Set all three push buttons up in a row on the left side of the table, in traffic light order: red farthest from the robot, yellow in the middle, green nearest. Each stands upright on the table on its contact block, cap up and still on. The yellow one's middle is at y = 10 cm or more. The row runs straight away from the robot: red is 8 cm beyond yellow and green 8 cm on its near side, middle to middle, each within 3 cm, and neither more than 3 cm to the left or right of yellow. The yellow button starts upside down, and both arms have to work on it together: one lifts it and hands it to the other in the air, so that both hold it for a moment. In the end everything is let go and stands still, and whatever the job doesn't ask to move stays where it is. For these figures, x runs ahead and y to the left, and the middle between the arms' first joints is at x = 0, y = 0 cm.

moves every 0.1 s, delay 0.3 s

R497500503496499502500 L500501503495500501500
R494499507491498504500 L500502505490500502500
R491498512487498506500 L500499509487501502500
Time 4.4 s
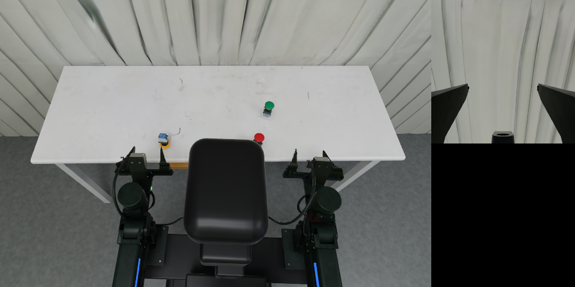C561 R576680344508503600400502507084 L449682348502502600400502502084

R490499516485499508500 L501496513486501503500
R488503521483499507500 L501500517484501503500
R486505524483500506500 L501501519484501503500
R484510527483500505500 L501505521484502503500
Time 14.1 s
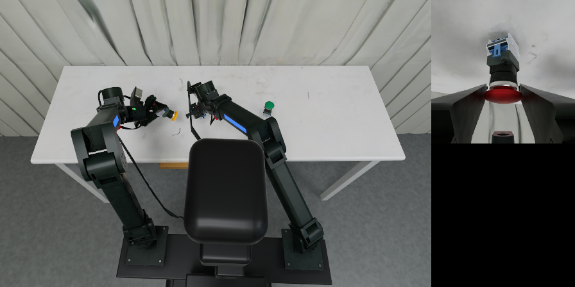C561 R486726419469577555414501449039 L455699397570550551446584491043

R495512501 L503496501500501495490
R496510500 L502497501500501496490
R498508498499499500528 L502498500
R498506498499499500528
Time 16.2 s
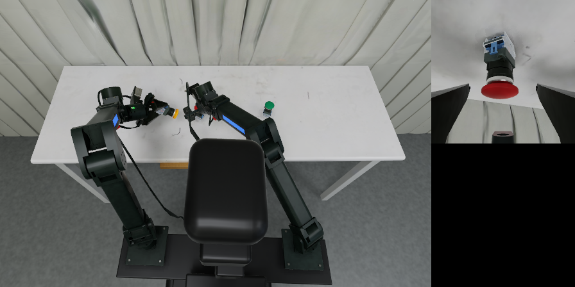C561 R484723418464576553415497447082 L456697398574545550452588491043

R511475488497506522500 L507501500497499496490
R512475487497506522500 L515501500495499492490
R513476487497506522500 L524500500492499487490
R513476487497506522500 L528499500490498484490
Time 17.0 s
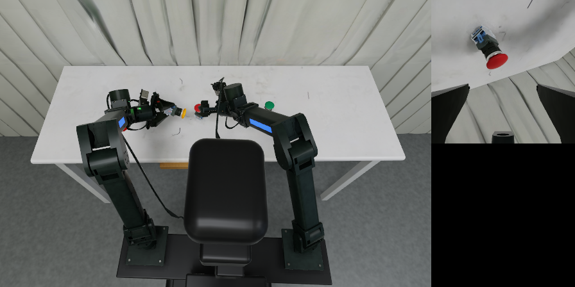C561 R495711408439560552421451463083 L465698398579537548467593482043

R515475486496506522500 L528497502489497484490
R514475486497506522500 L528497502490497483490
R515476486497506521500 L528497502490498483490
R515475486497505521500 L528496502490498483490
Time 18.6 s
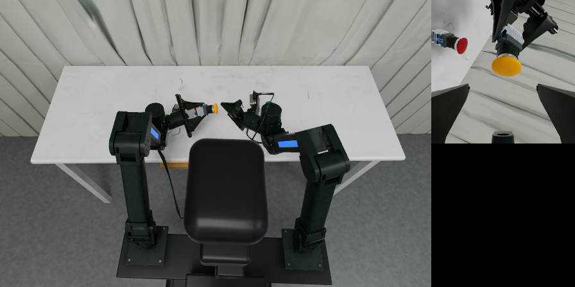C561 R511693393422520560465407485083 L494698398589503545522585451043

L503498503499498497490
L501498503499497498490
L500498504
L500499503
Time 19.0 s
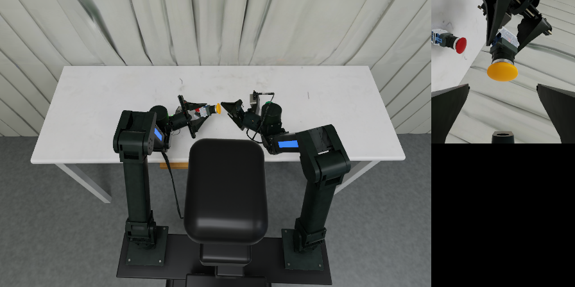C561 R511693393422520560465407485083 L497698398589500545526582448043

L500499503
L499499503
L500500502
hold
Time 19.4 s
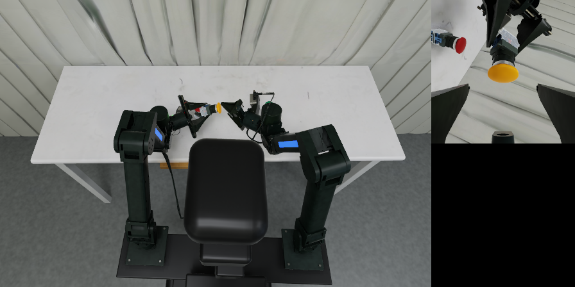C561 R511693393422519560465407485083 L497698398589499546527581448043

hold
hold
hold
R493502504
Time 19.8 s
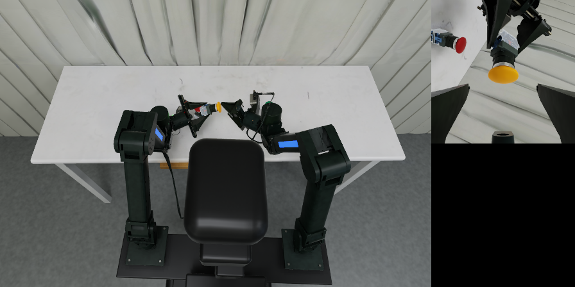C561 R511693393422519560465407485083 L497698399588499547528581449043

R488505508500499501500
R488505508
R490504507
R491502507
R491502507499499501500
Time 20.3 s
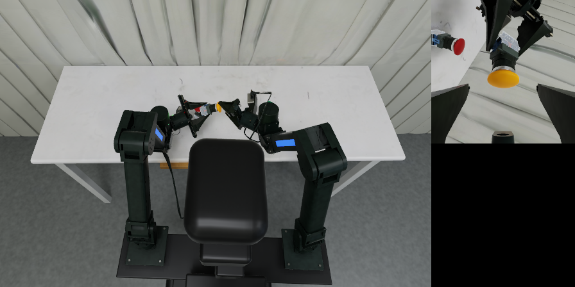C561 R508694395422519559466407485083 L497698399588499547528581448043

R493503506
R493503505
R492504504
R493504505
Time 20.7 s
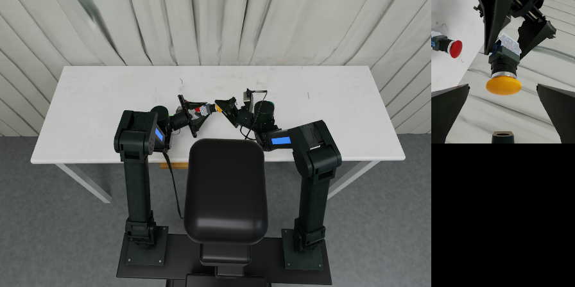C561 R505694397422518559467407484083 L497698399588499547528581448043

R495505504
R497504502499500500460
R498503501499500500460
R499502501499500500460
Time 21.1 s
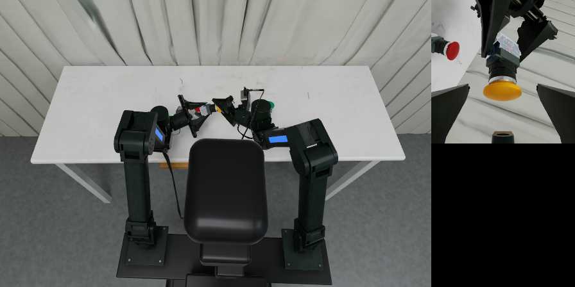C561 R503695399421518559467407484083 L497698399588499547528581448043

R499502501500500500460
R499502501500500500460
R499502501500500500461
R499502501500500500461
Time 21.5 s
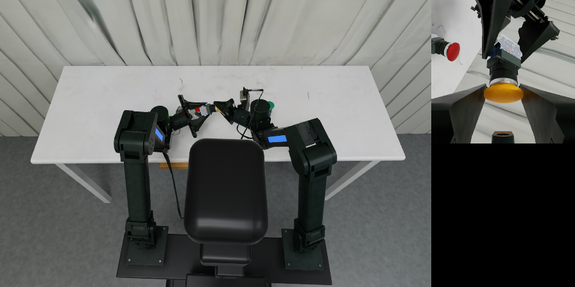C561 R503695399421518559467407485040 L497698399588499547528581448043

R500501500
hold
hold
hold
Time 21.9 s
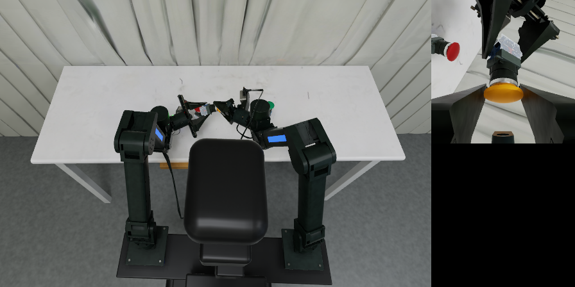C561 R502695399421518559468407485040 L497698399588499548529581449043

L500499500500500500534
L500499500500500500534
L500499500501500500529
L500500500501500501509
hold
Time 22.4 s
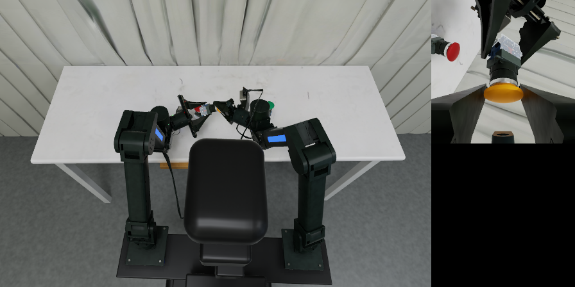C561 R502695399421518559467407485040 L497698399588499548529581449056

hold
hold
L486500494500500500509
L472500487500500500509
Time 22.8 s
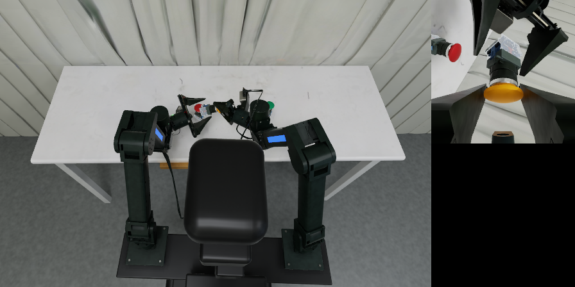C561 R502696399421518559467407485040 L497698399588499548529581449075

L477500490500500500505
R498502500501498496490 L476498493501497500500
R495504500501497493490 L471497493500495500500
R494505500502497491490 L462496494501492500500
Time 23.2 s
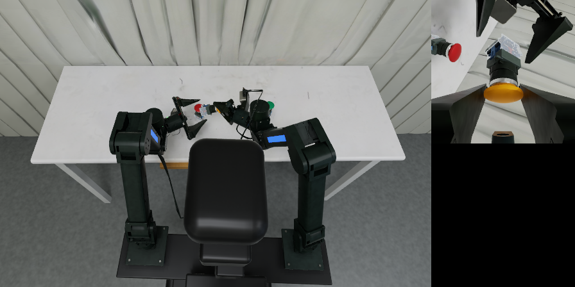C561 R502696399421518559467407485040 L491698397587500549529581449083

R492506500503496490490 L461495497501491500500
R491508500503495488490 L463495498501492500500
R491509501503495487490 L462494499500492500500
R492511500502496487490 L463495499500492500500
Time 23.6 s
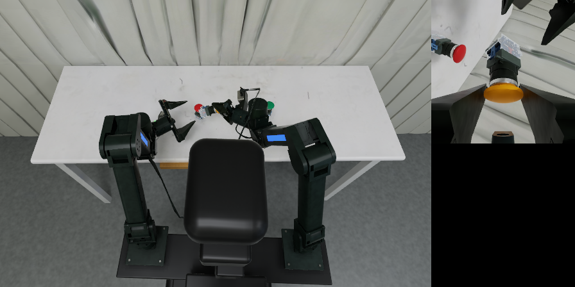C561 R501697399421524557460410483040 L479697394583499555533581451083

R492512500502496487490 L462495500500492500500
R492512500502496487490 L463496500500492500500
R492512500503495486490 L462496500499492500500
R492513500503495486490 L463496500499492500500
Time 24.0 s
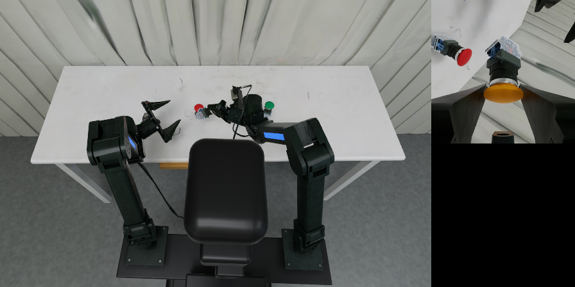C561 R498700399422533553449417477040 L464695394576499565538581456083

R492513500502495487490 L463496501499492500500
R491515499502495485490 L478498500500495500500
R490516499503494482490 L492499500
R488517499504493480490
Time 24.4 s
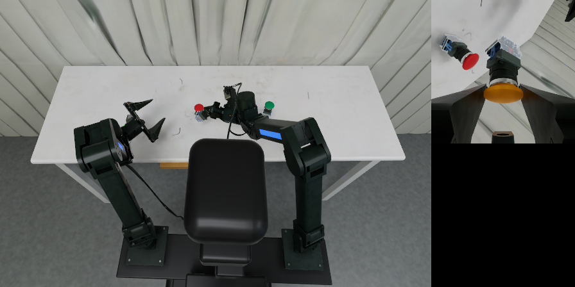C561 R495703399425544550438428470040 L449693394568499573543581460083

R489517499504493480490
R490518499503493480490
R491519499503493480490
R492519499503493480490
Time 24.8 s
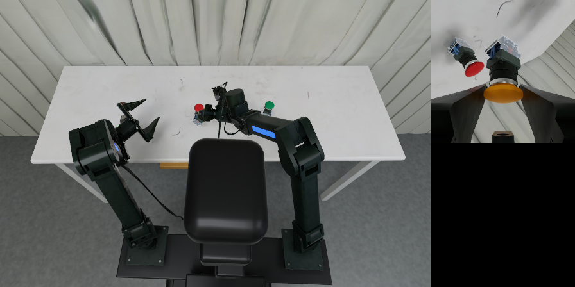C561 R490708399433558547425446461040 L446692394566499575544581462083

R492519499503493480490
R492519499503493480490
R493519499503494480490
R495520499503494480490
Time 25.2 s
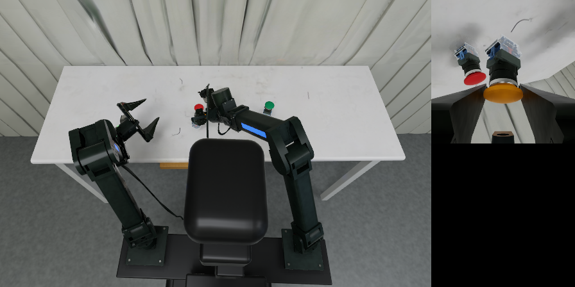C561 R486713399443569545419465452040 L446692394566499575544581462083

R496521499503494480490
R498520499502495486490
R500518498500497491490
R500515499500499495490
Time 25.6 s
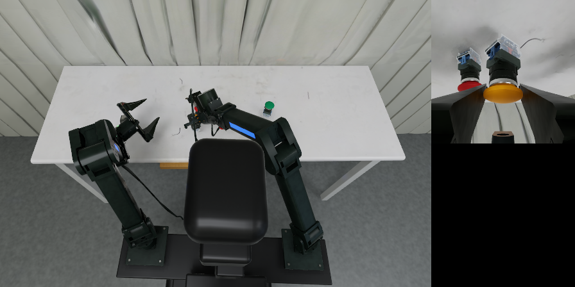C561 R483719399457578545418487444040 L446692394566499575544581462083

R501512501500500497490
R500510501
R499510501500499498490
R499509501
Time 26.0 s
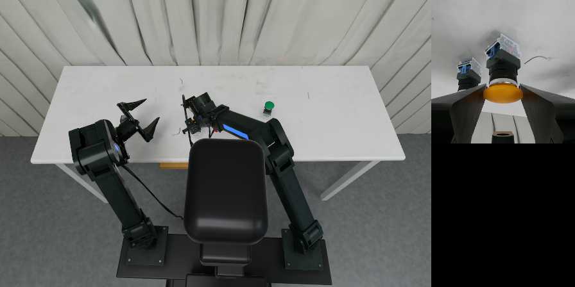C561 R482725399464582544420497441040 L446692394566499575544581462083

R498510500501500498490
R498506500
R499504500500500499528
R501504500499500499528
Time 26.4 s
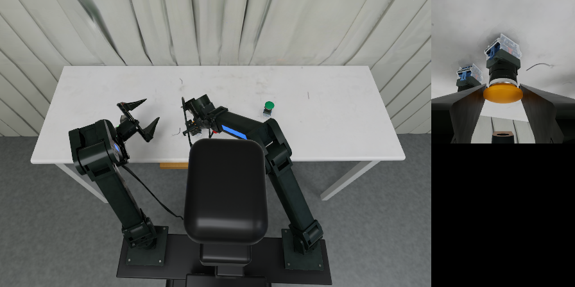C561 R482728399465582544420498440040 L446692394566499575544581462083

R501504500499500499524
R501504499499500499505
R501505498
R501504498
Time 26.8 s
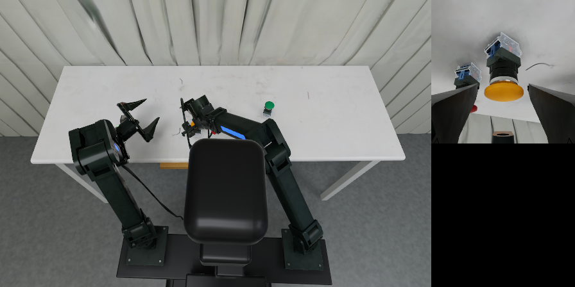C561 R481728399465582545420499440063 L446692394566499575544581462083

R501503499
hold
hold
hold
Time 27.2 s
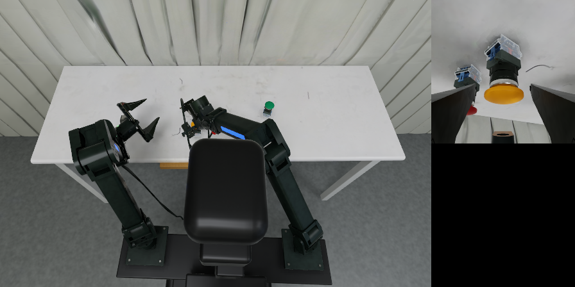C561 R482729399465582545420499440066 L446692394566499575544581462083

hold
R501485501500501500517
R503470501500501500517
R516458505500505500510
R528454509501509501500
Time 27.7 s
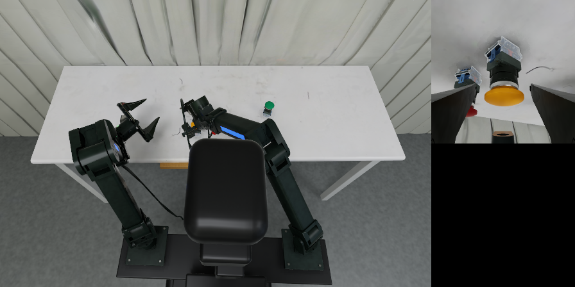C561 R482729399466583544420500440070 L446692394566499575544581462083

R539470512500511500500
R540485511500509500500
R537495507499507500500
R536496508499507500500
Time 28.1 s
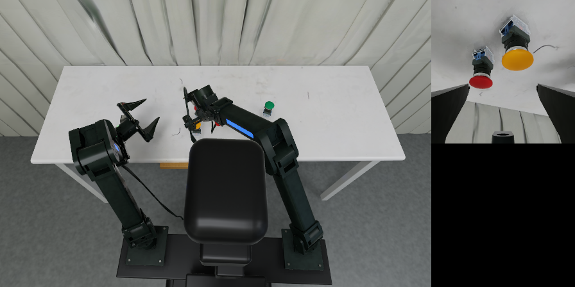C561 R488715401469582548417500445082 L446692394566499575544581462083

R535494510500507501500
R535496510500507501500
R535498510501507501500
R535497510501507501500
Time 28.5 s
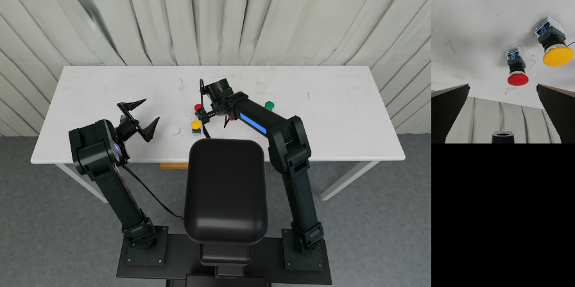C561 R503713405475583550411500454082 L446692394566499575544581462083

R534496511501506501500
R534496511501506501500
R535497510501507501500
R534498510501506501500
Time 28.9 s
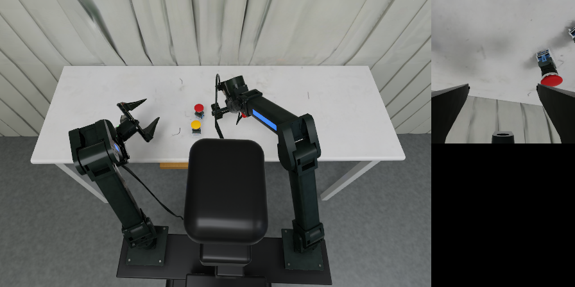C561 R517713409480583552407500463082 L446692394566499575544581462083

R534498510501506501500
R534498510501506501500
R533499510501506501500
R534500510501506501500
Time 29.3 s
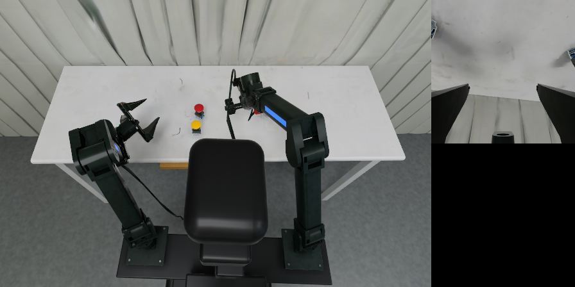C561 R533713414486583554403501474082 L446692394566499575544581462083

R533500510500506501500
R531501510500505501500
R519501506500503501500
R515501504500502501500
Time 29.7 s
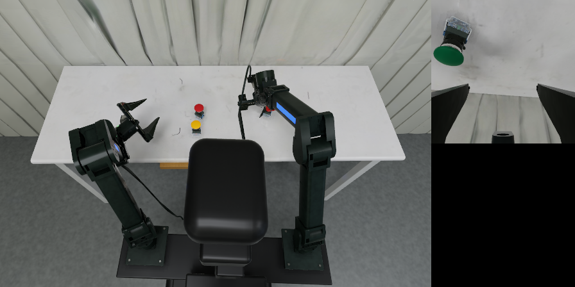C561 R546713418491583555401501483083 L446692394566499575544581462083

R513501505500502501500
R514501505500502501500
R513501504500502501500
R509500502
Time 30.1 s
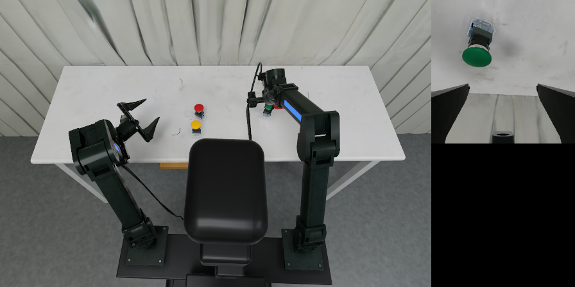C561 R553714421494583556401500488083 L446692394566499575544581462083

R506500502500501501500
R506500502
R506500502
R507500502500501501500
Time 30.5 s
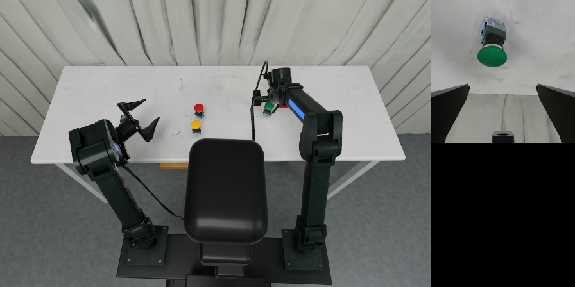C561 R558714422495583556400500491083 L446692394566499575544581462083

R505500502
R502500501
hold
hold
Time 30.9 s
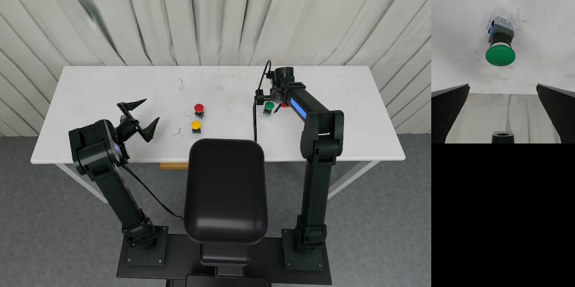C561 R561714423496583556400500493083 L446692394566499575544581462083

hold
hold
hold
hold
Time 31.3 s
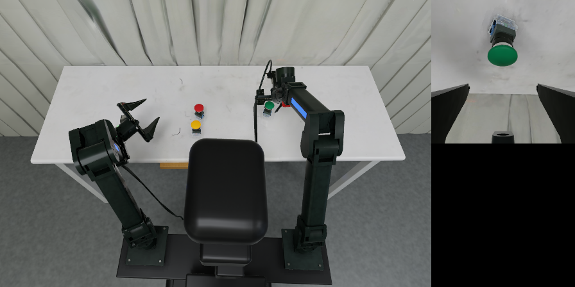C561 R562714423496583556400500493083 L446692394566499575544581462083

hold
R501512503
R502525505
R502536505
R501537503
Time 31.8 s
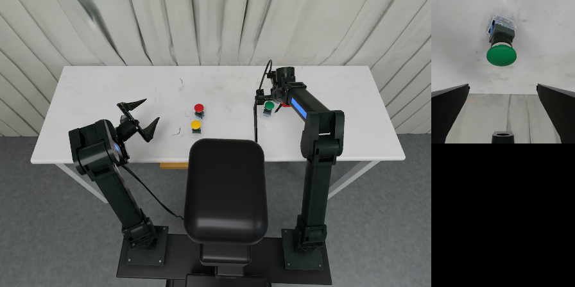C561 R561715423495583556400499493083 L446692394566499575544581462083

R500531502
R500516502501500500460
R500505502501500500460
R500499501501500500460
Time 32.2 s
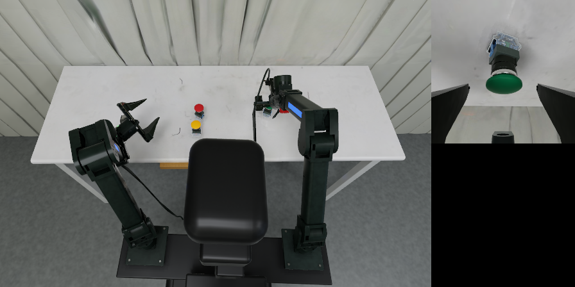C561 R562727424495583555400499493083 L446692394566499575544581462083

R500500501501500500460
R500500501501500500462
R500500501501500500462
R500500500501500500462
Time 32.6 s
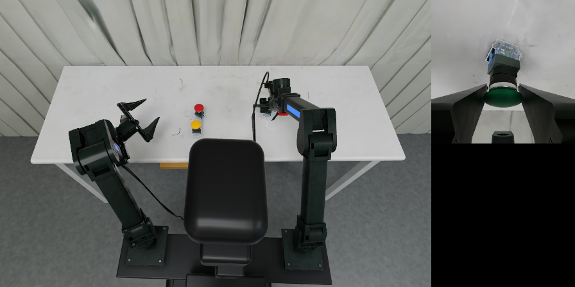C561 R562730425495583555400499493039 L446692394566499575544581462083

R500492500
R500483499
R500473500
R500465502
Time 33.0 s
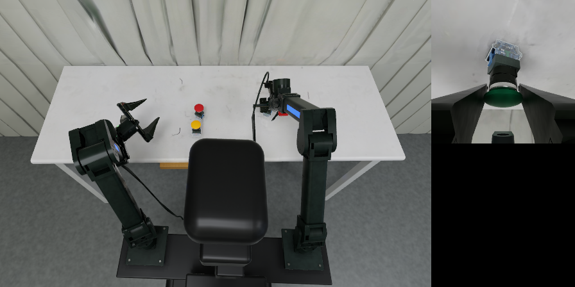C561 R562730425495583556400499493039 L446692394566499575544581462083

R500476501
R500490500
hold
hold
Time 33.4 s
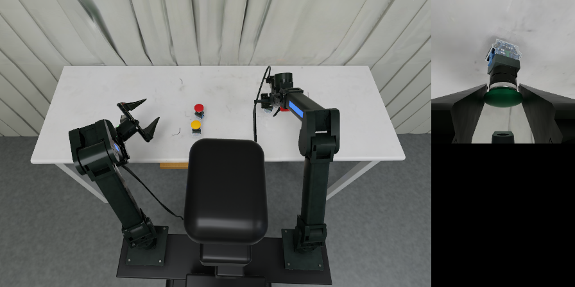C561 R562722425495582557400499493039 L446692394566499575544581462083

R500498501
R500498501
hold
hold
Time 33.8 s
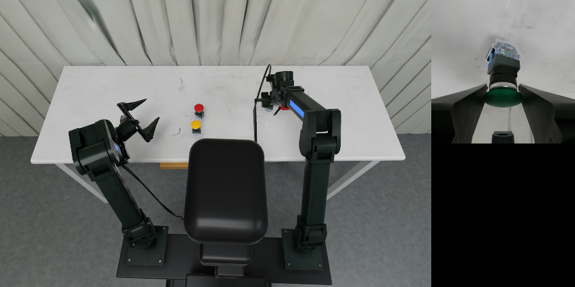C561 R562720425495583556400499493039 L446692394566499575544581462083

hold
R487499493500495500490
R474500486500490500490
R464499481500486500490
R460497482501484500490
R467497484501486500490
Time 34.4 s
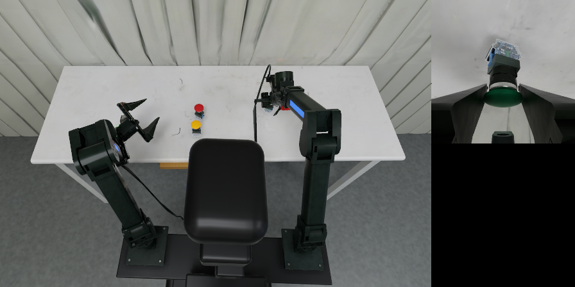C561 R561721423494583555401500490039 L446692394566499575544581462083

R468497484501486500490
R467498483501486501490
R468497483502487501490
R466497483502486501490
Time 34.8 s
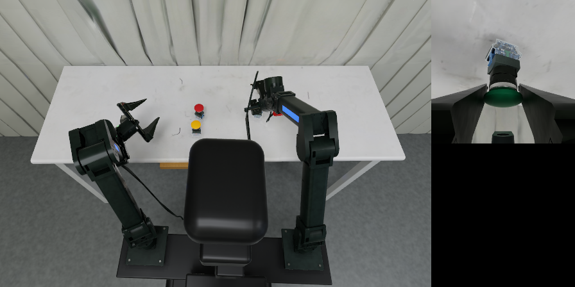C561 R547721416484583553404499472039 L446692394566499575544581462083

R465497483501485500490
R467498483501486500490
R467498481500486501490
R466499480500486501490
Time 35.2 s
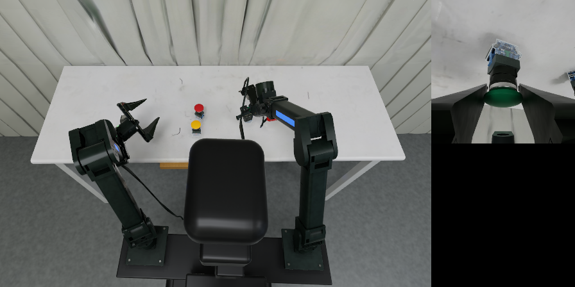C561 R536720409475583550410499456039 L446692394566499575544581462083

R467498482501486501490
R466498481501486500490
R466498481501486501490
R468498481500486501490
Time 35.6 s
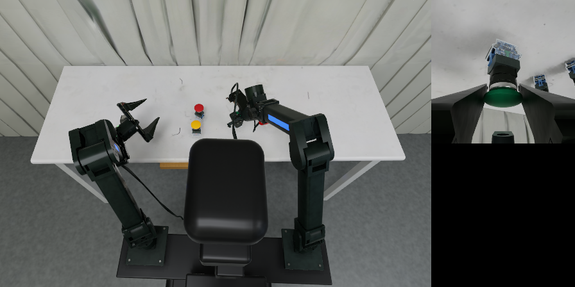C561 R523720402466583545419499441039 L446692394566499575544581462083

R467499480500486501490
R466499479500486500490
R467498480500486501490
R467499480500486501490
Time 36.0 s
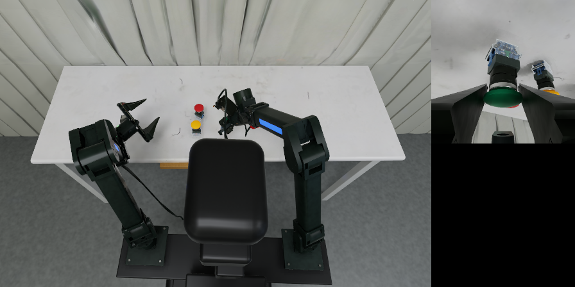C561 R511720396459583539431499428039 L446692394566499575544581462083

R466500480499485500490
R468501481499486500490
R467503478499486501490
R469505479499486501490
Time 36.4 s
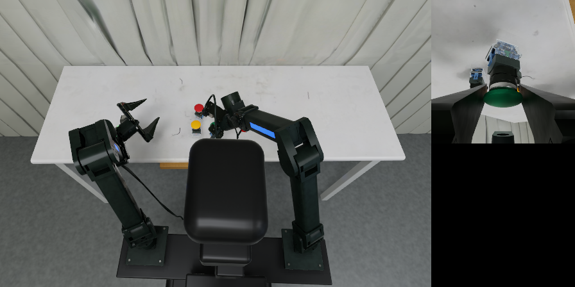C561 R499720389453582531444500417039 L446692394566499575544581462083

R472505482499487500490
R480503487499491500490
R488508491499494500490
R492513493499496501490
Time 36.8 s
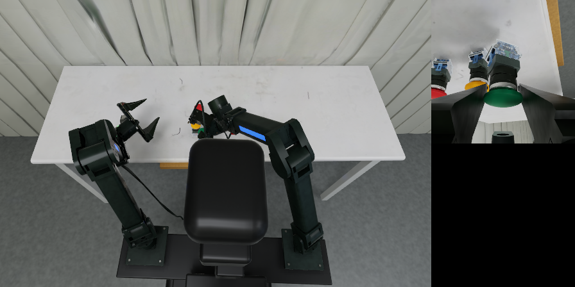C561 R488721382448582523459499409039 L446692394566499575544581462083

R493514494500497501490
R493511495500497501490
R493509495500497501490
R494509495
